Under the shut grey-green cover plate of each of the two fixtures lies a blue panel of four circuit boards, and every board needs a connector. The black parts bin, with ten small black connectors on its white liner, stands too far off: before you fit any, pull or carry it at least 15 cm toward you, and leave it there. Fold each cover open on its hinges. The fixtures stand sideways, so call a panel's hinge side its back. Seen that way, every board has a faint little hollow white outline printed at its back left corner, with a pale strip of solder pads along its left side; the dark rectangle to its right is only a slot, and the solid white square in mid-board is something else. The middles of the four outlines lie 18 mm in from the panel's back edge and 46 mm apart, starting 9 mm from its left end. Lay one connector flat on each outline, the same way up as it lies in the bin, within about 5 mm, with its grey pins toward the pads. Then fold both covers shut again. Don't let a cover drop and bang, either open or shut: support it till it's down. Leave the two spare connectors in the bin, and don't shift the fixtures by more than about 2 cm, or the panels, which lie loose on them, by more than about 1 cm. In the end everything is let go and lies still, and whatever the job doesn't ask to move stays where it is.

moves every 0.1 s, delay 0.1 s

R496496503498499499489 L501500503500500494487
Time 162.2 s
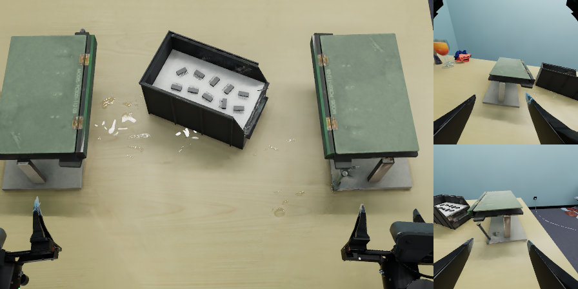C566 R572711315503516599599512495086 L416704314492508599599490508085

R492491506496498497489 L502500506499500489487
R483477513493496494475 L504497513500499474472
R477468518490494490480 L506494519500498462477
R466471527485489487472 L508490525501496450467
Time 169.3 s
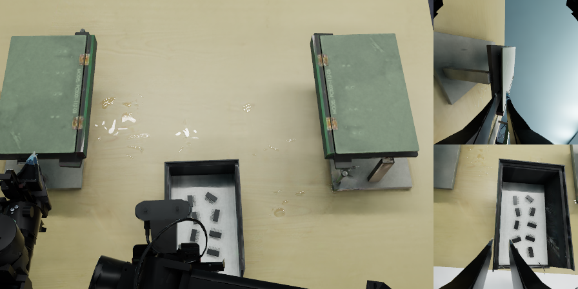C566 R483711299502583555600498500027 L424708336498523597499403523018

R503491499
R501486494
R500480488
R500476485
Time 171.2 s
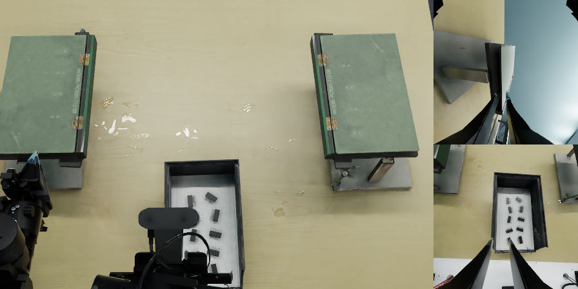C566 R488702295502580559600501495025 L425707337498524597499403524018

R547499525513520518494 L501498511
R556498530516523523500 L500498513
R564497534519526529500 L499499511501500500495
R568497537521527532500 L500499507501500500495
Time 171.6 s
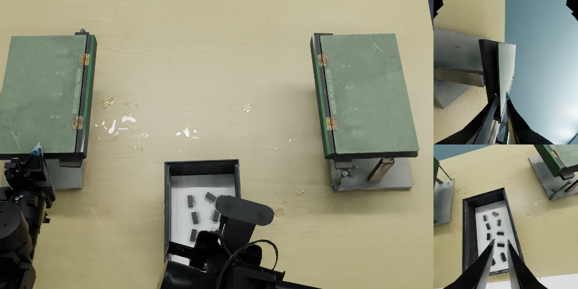C566 R511701305501569573590530470020 L425708341498524597499403524015

R570497538521525534500 L500501503501500500490
R569496538521522536500 L500502502501500501492
R566495537521518536500 L500499501501501503500
R562495535520514536500 L500496501501501506500
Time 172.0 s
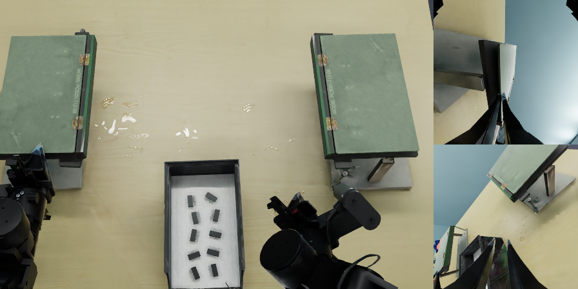C566 R545702321503546589546578458020 L425708342498524597500403524006

R552499531519508533500 L500492501501502514500
R544502528518504529500 L501489501501504521500
R532505523515500524500 L503484501501505530506
R525506520513499520500 L505480501501505536500
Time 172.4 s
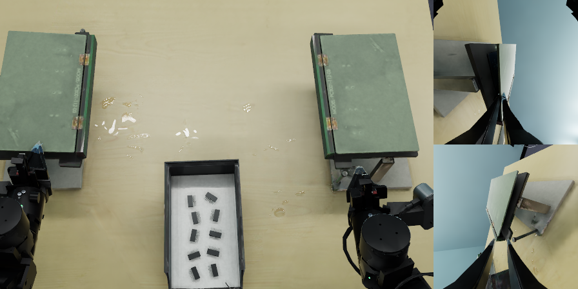C566 R563706330503533594513594467020 L425705342497523597521405523006

R513503514510498514500 L509477501503505546500
R506499509509498510500 L513474500505505552500
R500495505506497505500 L520475500508505558500
R498495502504497502500 L525477501510506561500
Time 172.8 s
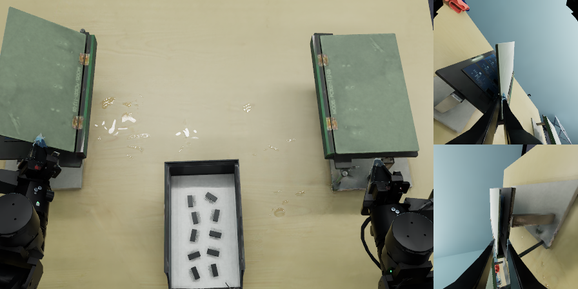C566 R568708334500526597499597474020 L429697342489514598580442517005

R496496502502497501500 L530481501514508562500
R496497502502497501500 L533485500516510563500
R496498501502497500500 L535492499517513564500
R496497501502498500500 L536497498517516564500
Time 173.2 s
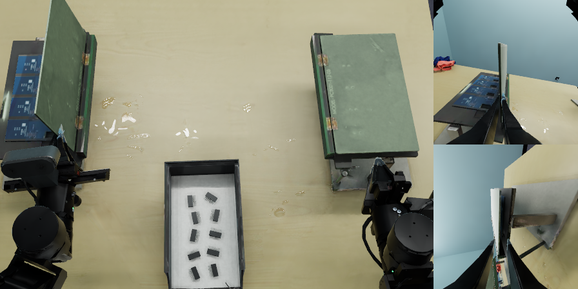C566 R568707334499524597499597476020 L440693343501493600599516500003

R498498501 L536504498516519563500
L535509497514520562500
L529514496511520557500
L525516496509519552500
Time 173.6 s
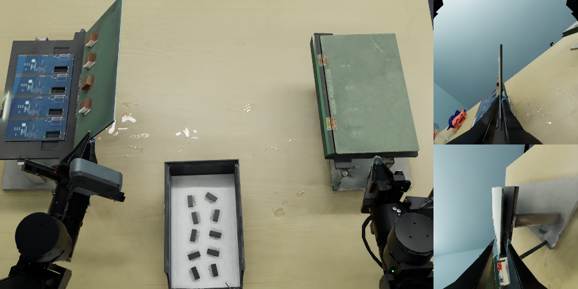C566 R568707335498524597499597476020 L449697343529494596565574485005

L519517497506517545500
L515517497504515540500
L512514497503513533500
L509513497503511529500
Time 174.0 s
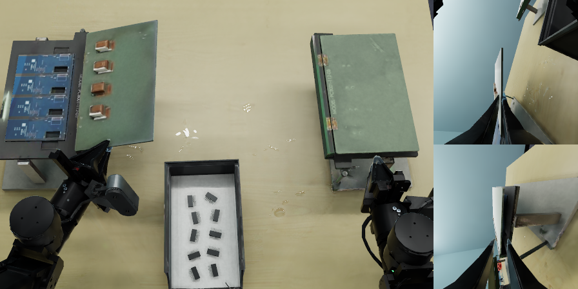C566 R567707335498524597499597476020 L454704343544513589516596478006

L508509496502509522500
L507506496502508518500
L506503497501507512500
L505503497501506508500
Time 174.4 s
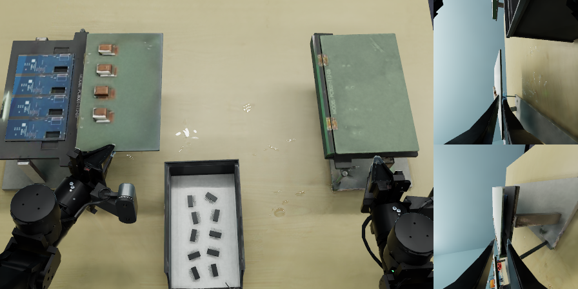C566 R567707335498524597499597476020 L454706343546523586491597479007

L505502497500504504514
L504501497500503502500
L503501498
L502500498
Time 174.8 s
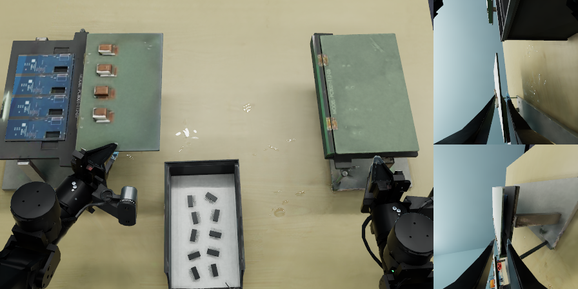C566 R567707335498524597499597476020 L456706343548524585487597480019

L499500495
L497500493
L492502486
L488503480498500501500
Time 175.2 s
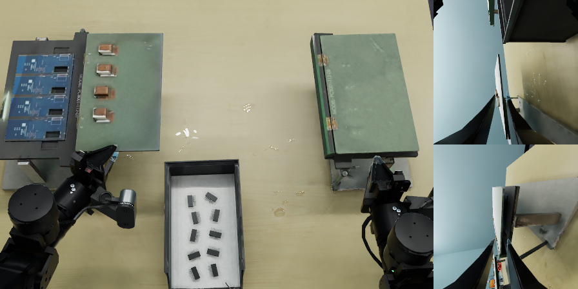C566 R567707335498524597499597476020 L454706340548523584487597480019

L487499478494500504509
L487496478490501506509
L490499483489501506512
L494502487489500505508
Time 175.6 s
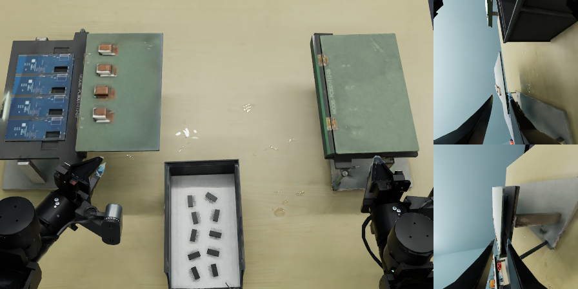C566 R567707335498524597499597476020 L450702333547531582483595474032

L497505493493500503500
L498504497496500501500
L499503500
hold
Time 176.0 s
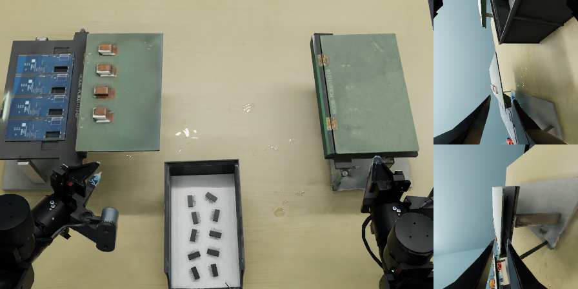C566 R567707335498524597499597476020 L449703331547537580480593468035

hold
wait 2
L504500498497498498500
L507500496493497496500
L514500492485491491500
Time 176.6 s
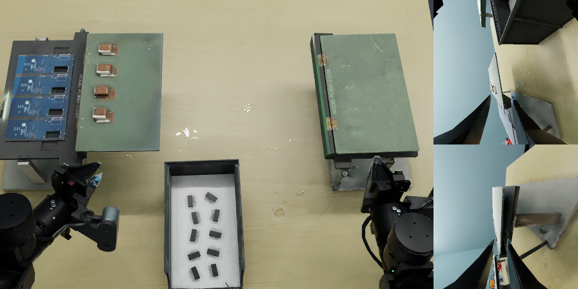C566 R567707335498524597499597476020 L452703330546541579484591462035

L521501488477486487500
L529503482468478481500
L534506479461472478500
L537508476458464477500
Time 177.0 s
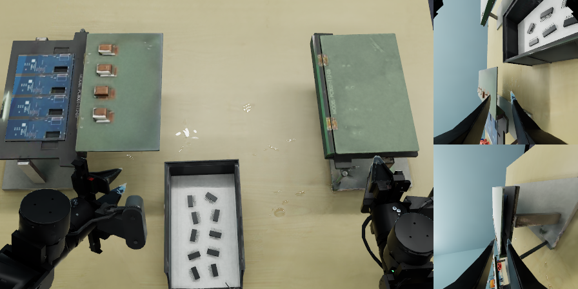C566 R567707335498524597499597476020 L464702324542557571511574434035

L538508474458459478500
L538511473461454481500
L536514474462451483500
L531522476468451487500
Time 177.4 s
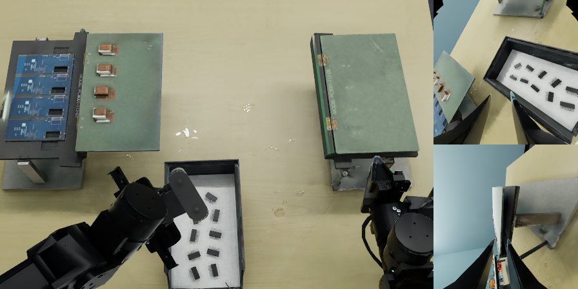C566 R567707335498524597499597476020 L483705314526580554563528427035

L529526477473454490500
L522525482480461495500
L517521486485468497500
L509514490490477498500
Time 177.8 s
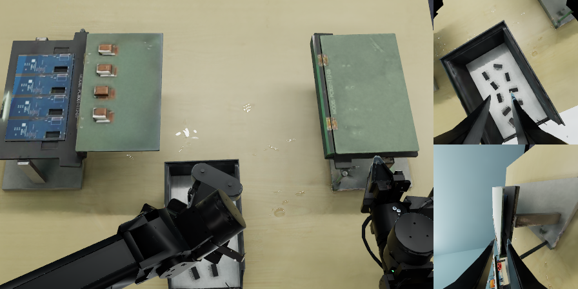C566 R567707335498524597499597476020 L495714306512592538592504462035

L504509493494485499500
L500503497498492500500
L498501499499496501500
L497501500
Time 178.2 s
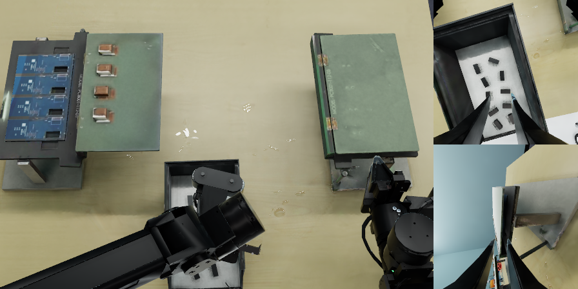C566 R567707335498524597499597476020 L497716305509593535597500475035

L496501500
L496501499
L497501499
L497500500
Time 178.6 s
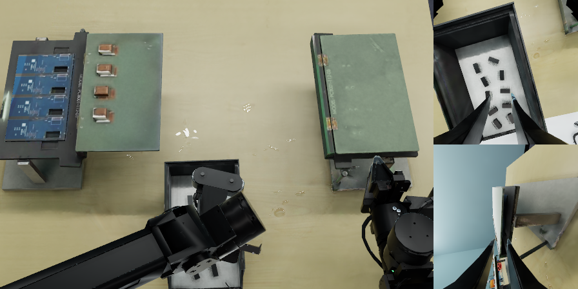C566 R567707335498524597499597476020 L497716305508594534597500475035

L497500501
hold
hold
hold
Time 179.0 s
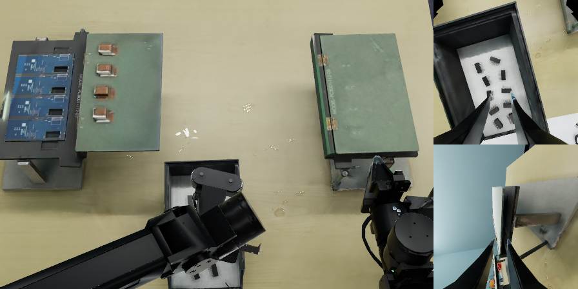C566 R567707335498524597499597476020 L496716305508594535597501475035

hold
R499500501 L501500500
R498500502 L504500500
R498498507 L507502501500501500500
R499497511 L508503501
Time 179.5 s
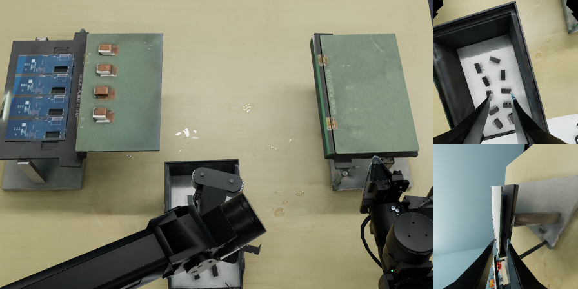C566 R567708335497525597500597475020 L497717305507594534597502475035

R500495514 L507506501
R501495515 L506508501
R501496512502500500494 L504509502
R501497508501500500494 L502509501
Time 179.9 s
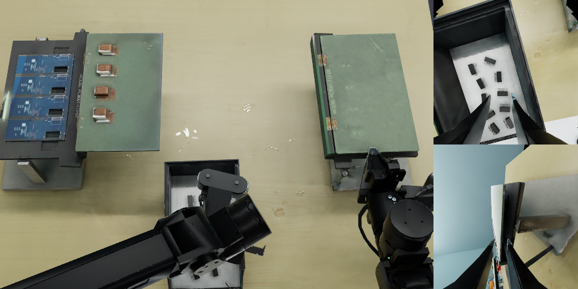C566 R567708340497525597500597475017 L498719305507594534597502474035

R500499504501500500489 L502506501
R500500503501500500491 L502504501
R500499501501500497500 L502502501501500499474
R500497501501499495500 L502502501500500500474
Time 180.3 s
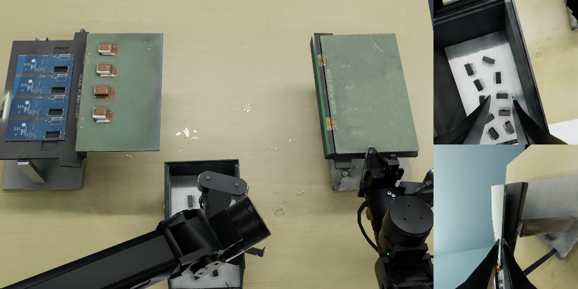C566 R567708341497524597500597476005 L499721305508593535597501474023

R500493501500498487500 L500502500500500501486
R500488501500496480500 L499501500500500501491
R498484501500495471507 L499497500500500501491
R495481501501495464500 L500493500500500500491
